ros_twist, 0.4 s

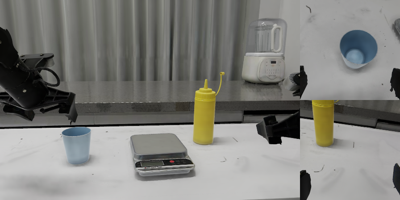R 179 -284 136, 94 5 -33, 11 -98 15, 99. L 242 224 141, 67 -17 -72, -22 -97 3, 99. Camera -285 19 291, 98 -4 -21, -4 -100 0

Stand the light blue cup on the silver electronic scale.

right_twist: {linear: {x: 0.000, y: 0.000, z: 0.000}, angular: {x: 0.00, y: 0.00, z: 0.00}}
right_gripper: {position: 0.099}
left_twist: {linear: {x: 0.020, y: -0.019, z: -0.035}, angular: {x: 0.10, y: 0.22, z: -0.07}}
left_gripper: {position: 0.099}
